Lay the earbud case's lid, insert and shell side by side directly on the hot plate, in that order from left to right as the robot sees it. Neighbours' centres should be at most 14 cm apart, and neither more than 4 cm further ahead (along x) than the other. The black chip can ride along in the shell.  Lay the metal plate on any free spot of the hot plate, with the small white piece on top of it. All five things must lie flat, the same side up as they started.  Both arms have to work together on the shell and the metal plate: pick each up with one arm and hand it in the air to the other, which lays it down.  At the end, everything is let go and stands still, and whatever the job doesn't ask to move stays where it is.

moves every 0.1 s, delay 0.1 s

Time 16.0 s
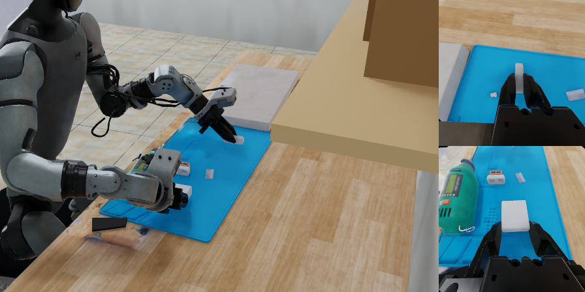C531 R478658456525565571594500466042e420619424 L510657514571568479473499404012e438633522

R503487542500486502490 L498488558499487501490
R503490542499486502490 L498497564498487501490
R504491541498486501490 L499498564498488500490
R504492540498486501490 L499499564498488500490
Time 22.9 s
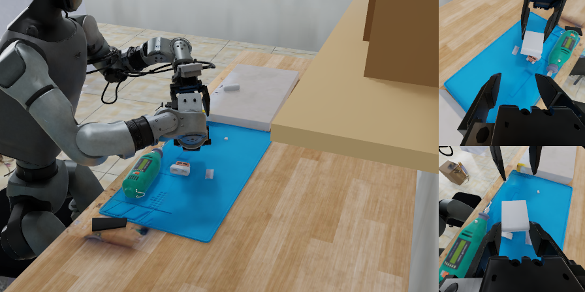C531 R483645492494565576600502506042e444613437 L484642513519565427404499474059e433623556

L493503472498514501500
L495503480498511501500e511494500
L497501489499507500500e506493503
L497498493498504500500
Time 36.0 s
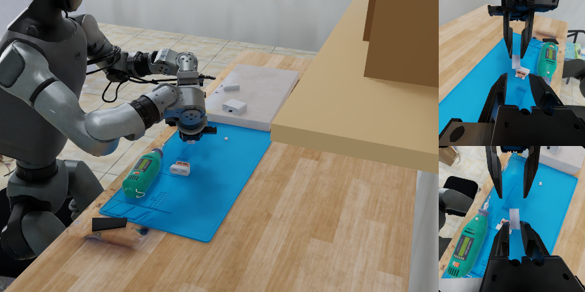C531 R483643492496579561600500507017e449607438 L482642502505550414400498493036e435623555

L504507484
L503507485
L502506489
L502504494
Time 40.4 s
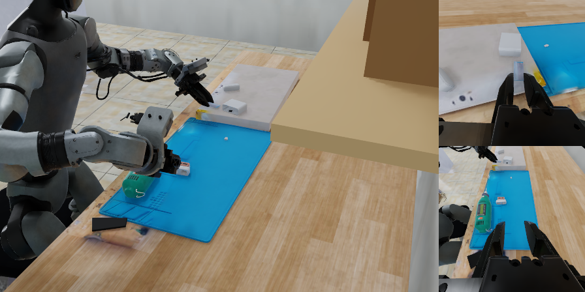C531 R476631450528559576594501465032e417603412 L494656563568552449442496419016e424621560

R498502498 L497502501
R498502498 L497502501
R498502498 L497502501
L497502501
L498501501
hold
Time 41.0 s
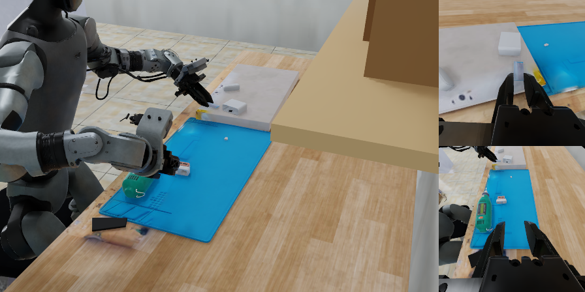C531 R476631449528559575593501464032e417603412 L494657563568552449442497419016e424621560

hold
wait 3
L499501500500499501515
L500501500500499501515
L500501501500499500511
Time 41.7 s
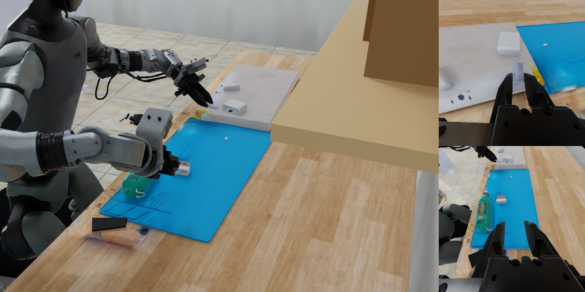C531 R476631449528559575593502464032e417603412 L493657563568552448441496419023e424621560

L501501502
L501501502
L501501502
L501501502
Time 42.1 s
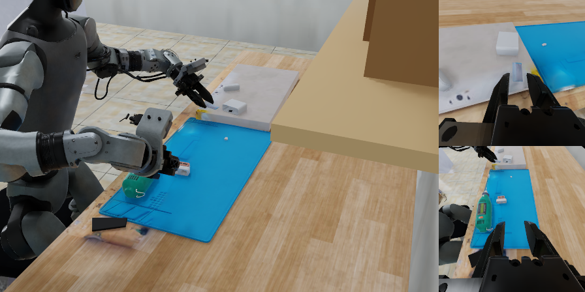C531 R476631449528559575593501464032e417603412 L493657563567552448441496420029e424621561

L501491501
L501480500
L497478477501510500500
L495480455503520499500
L491488439504528500500
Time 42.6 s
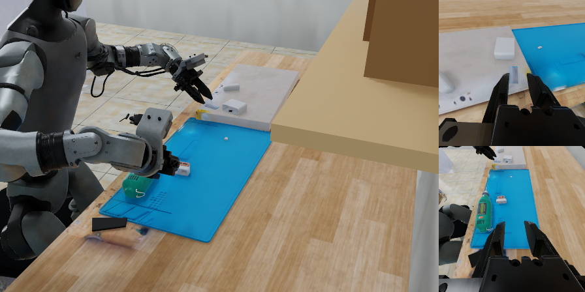C531 R476631449528559575593501464032e417603412 L492652559564554445437496422030e422620562

L488493433504530500500
L487496433504530500528
L486497433505530500527
L486498433505530500515
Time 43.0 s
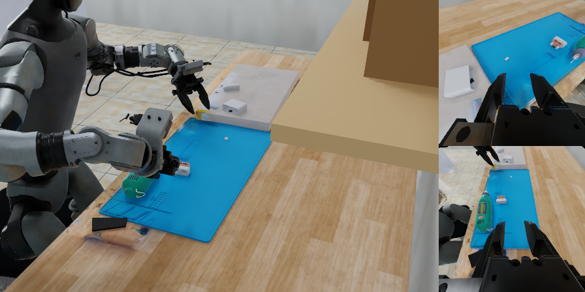C531 R476631449528559575593501464032e417603412 L487650537541556428414498449048e423620561

L485498433506530501500
L484499434506530501500
L483500435506530501500
L483502436505530501500
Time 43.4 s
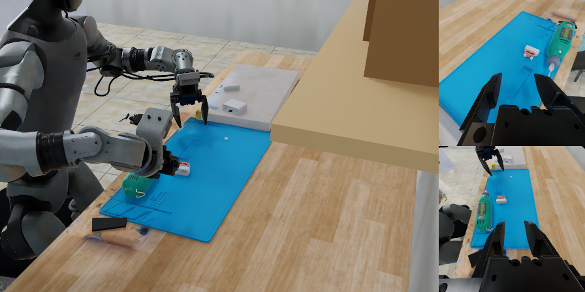C531 R476631449528559575593501464032e417603412 L483648513513560421401500484056e431621558

L483505437506531502500
L485510449506526502500
L488516461506520502500
L491517475504514501500
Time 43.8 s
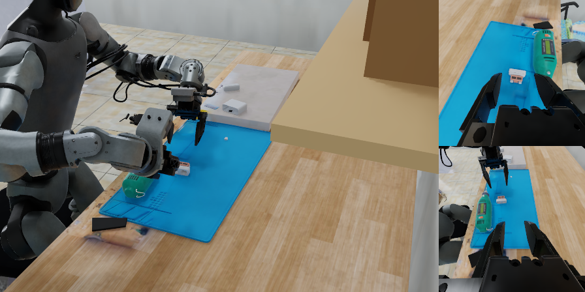C531 R476631449528559575593501464032e417603412 L478649492485564425402499518056e444622550

L496513482502511499500
L500507491501506498500e509496495
L502501494500503498500e507495499
L502497496
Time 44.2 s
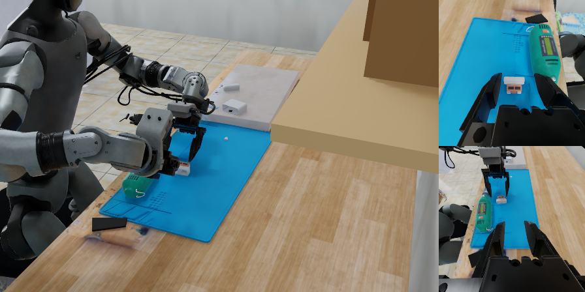C531 R476631449528559575593501464032e417603412 L475654488475567430405496530056e447622546

L502496495
L503495496
L504495496
L504496496
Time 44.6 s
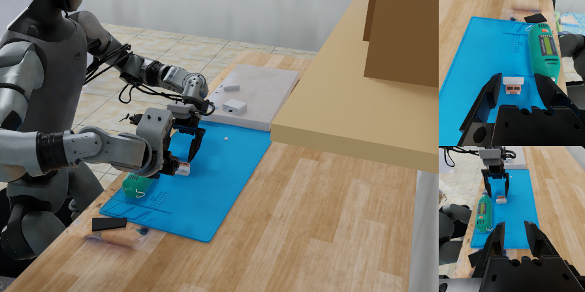C531 R476631449528559575593501464032e417603412 L475654488475567430405495530056e447621546

L504496496
L504495496
L503495495
L503495495
L504495496
L503495496
L503495496
L503495496
L503495496
L503495496
L503496496
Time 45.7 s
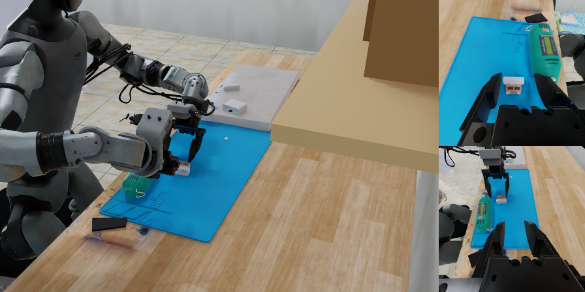C531 R476631449528559575593501464032e417603412 L475654487475567430405496530056e447621546

L502497497
L501498498
hold
L501499499
L501499499
L501499499
hold
L501504499
L502509500
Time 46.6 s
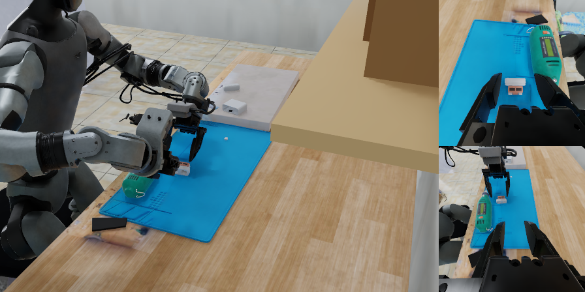C531 R476631449528559575593501464032e417603412 L476653487476566429405497530056e448621546

L502517501
L502524503501499500500
L502523503
L502519503
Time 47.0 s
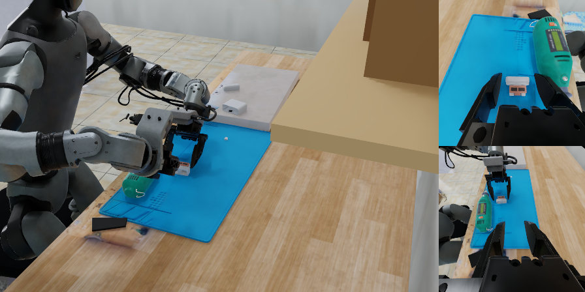C531 R476631449528559575593501464032e417603412 L476658487476566428405498530056e447622544

L501512502
L500507502
L499504502501499500478
L499503501501500500478
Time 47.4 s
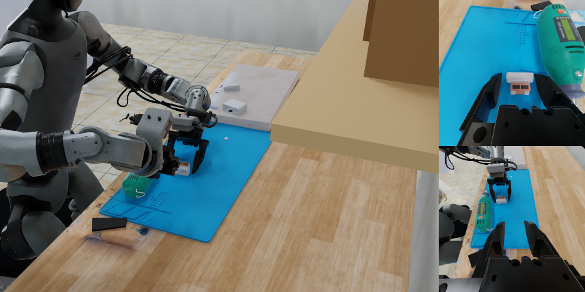C531 R476631449528559575593501464032e417603412 L477662487477566429404498529052e447623543

L499502501501500500487
L499502501501500500488
L499502501501500500488
L499491501
L499481501
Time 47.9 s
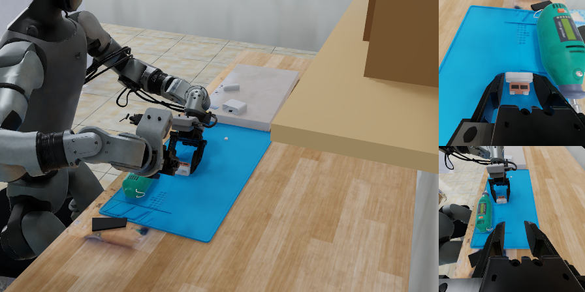C531 R476631449528559575593501464032e417603412 L477662487477566429404498529048e447623544

L503471507500489500490
L507466512499478500490e489492524
L510474520499470500490e481495526
L511483524499468501490
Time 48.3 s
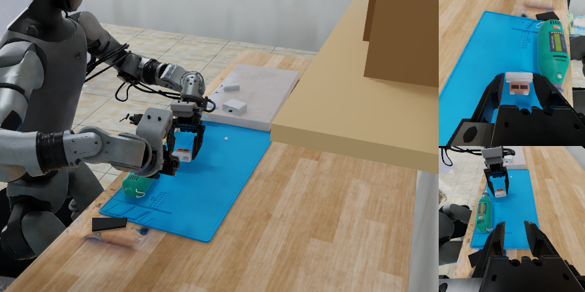C531 R476631449528559575593501464032e417603412 L478654491489567427401498513047e444621550

L515490531499467500490
L519491537500466499490
L520492540500466499490
L520492541500466499490
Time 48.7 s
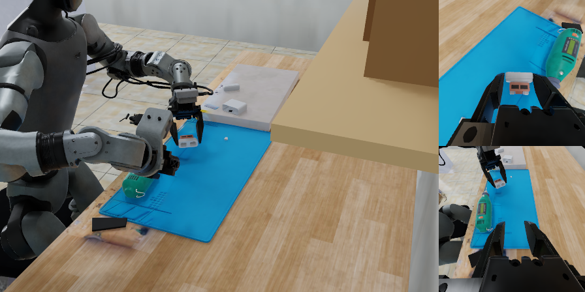C531 R476631449528559575593501464032e417603412 L482651501517567428404496474047e436622556

L520493543500467499490
L520494543500467499490
L519495545501466499490
L517495545501466500490
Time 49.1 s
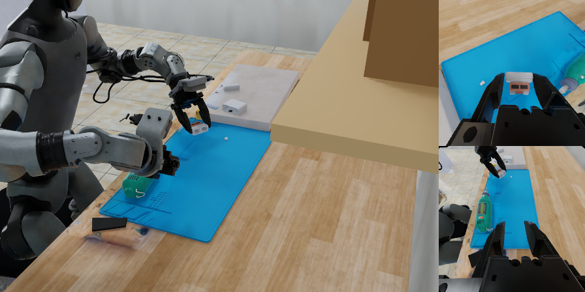C531 R476631449528559575593501464032e417603412 L489649515544567440421496438047e429624556

L516496546501466501490
L515498547501466501490
L514498547502466501490
L514498549503466501490
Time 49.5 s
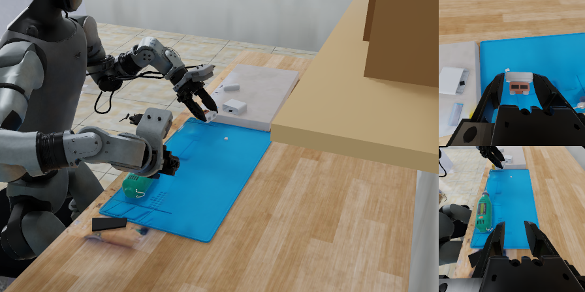C531 R476631449528559575593501464032e417603412 L496647529564566461452496413047e429628551

L514498549502466502490
L512500549502466502490
L511502549502465503490
L510502549502465503490
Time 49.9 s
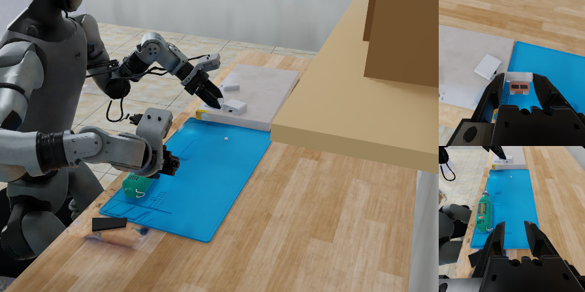C531 R476631449528559575593501464032e417603412 L502645543574566490489496401047e435630544

L510502549502466503490
L509503548502466503490
L509502547502466503490
L509501546502466503490
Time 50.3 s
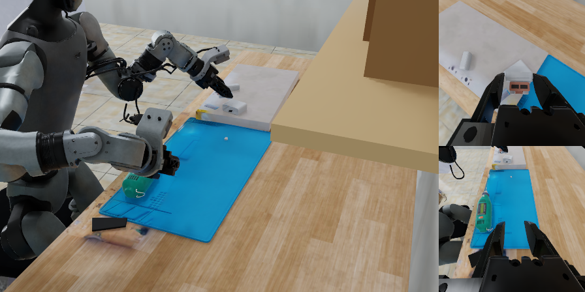C531 R476631449528559575593501464032e417603412 L508645559571567520530496405047e444628537

L508502544502467503490
L507504539502467503490
L505515532502468503490
L503524526503469502490
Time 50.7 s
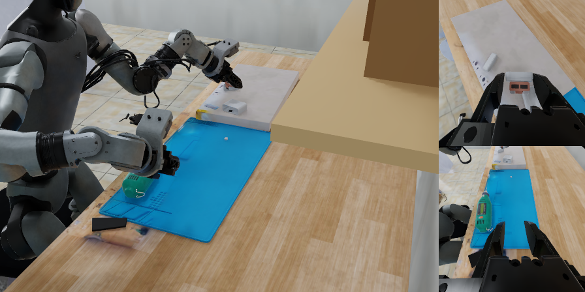C531 R476631449528559575593501464032e417603412 L512645573556569546566497425047e453622530

L501526515503481502490
L501521508503491501490
L502512503503499500490
L503507501503501500490
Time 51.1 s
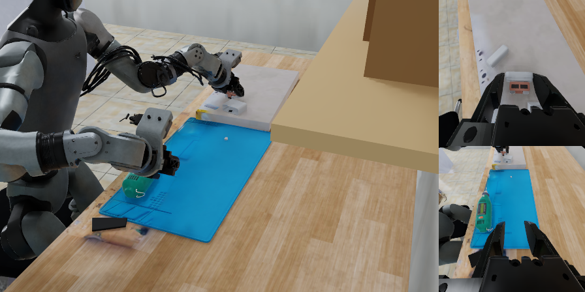C531 R476631449528559575593501464032e417603412 L512655578542570557581499442047e456620527

L503501500503501499490
L502501499
hold
L501500499502502502490
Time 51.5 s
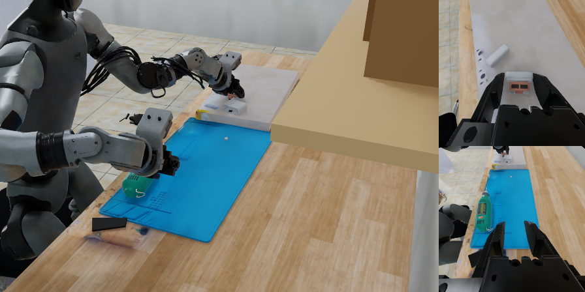C531 R476631449528559575593501464032e417603412 L512655578543568559582498443048e456620527

L501500499501502502490
L501501498501503502490
L501501498501503502490
L501500498502502501490
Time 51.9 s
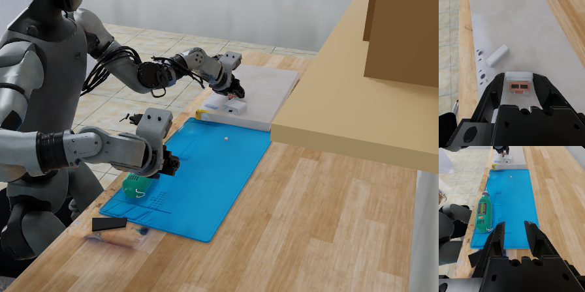C531 R476631449528559575593501464032e417603412 L512655579542568559582498443048e456620528

L501501498502502501514
L501500499502502501512
L501500498501503501508
L503496499502503501500
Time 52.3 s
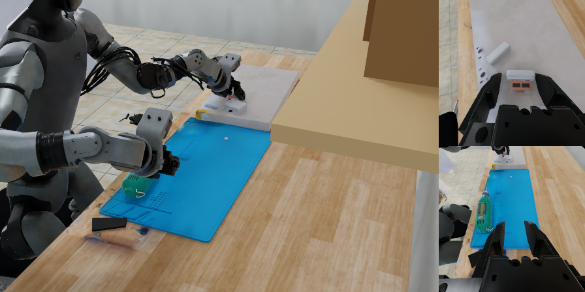C531 R476631449528559575593501464032e417603412 L512657578542569559582499443057e455620527

L503496499502502501500
L503496499502502501500
L503486499502502500500
L504476499502502500500
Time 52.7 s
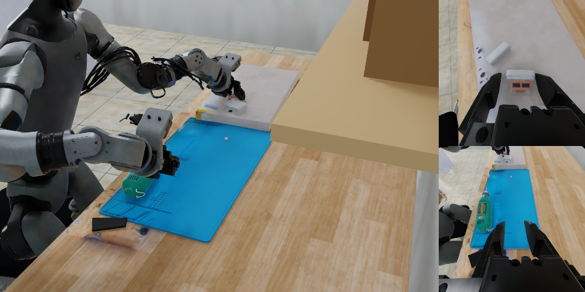C531 R476631449528559575593501464032e417603412 L512657578542569558582499443058e455620528

L504466496503511500500
L504461492503521500500
L501470485504529500500
L500482476503532500500
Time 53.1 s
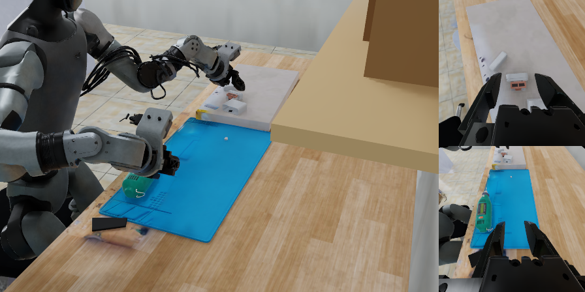C531 R476631449528559575593501464032e417603412 L511648577550569552574498432058e455621530

L502492466502534500474
L503493463501534499474
L502496460501534499484
L501498459501534499500
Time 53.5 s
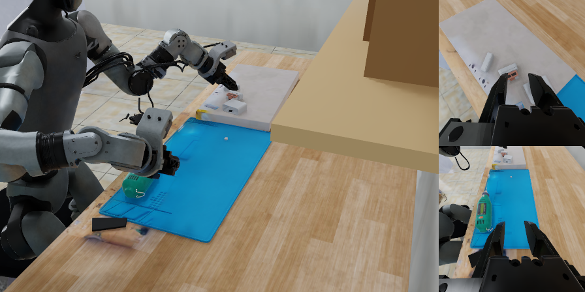C531 R476631449528559575593501464032e417603412 L510646569565569531545498410034e448625536

L499500456501532499500
L498500455501529500500
L495502446501519500500
L492503441501510500500
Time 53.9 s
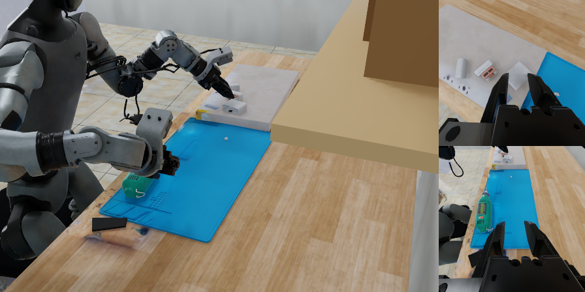C531 R476631449528559575593501464032e417603412 L509646555573568507512498401032e441628540

L490510441501504500500
L490514452504501500500
L493522464504501500500
L497525476504501499500
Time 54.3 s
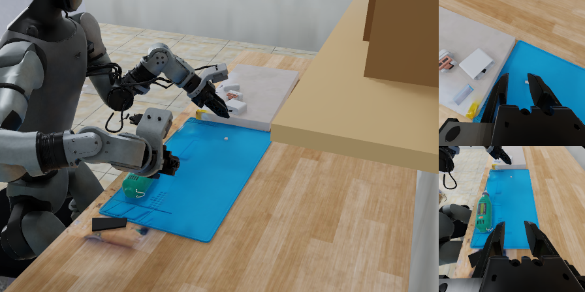C531 R476631449528559575593501464032e417603412 L506651534572569501505495400032e438633529

L499519485503501499500
L500513485
L500505490
L500503494
